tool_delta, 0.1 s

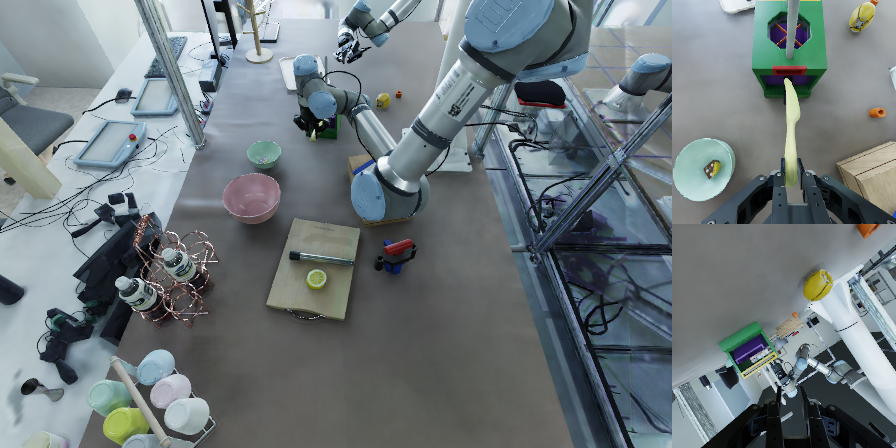R 52 828 1525, -1 1 -100, 84 -54 -2, 29. L -78 859 1040, 3 99 17, 99 0 -15, 21. Camera 1000, 1 81 59, 100 -1 0

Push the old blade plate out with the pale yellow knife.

R488465521506493548501 L500500500500500500480
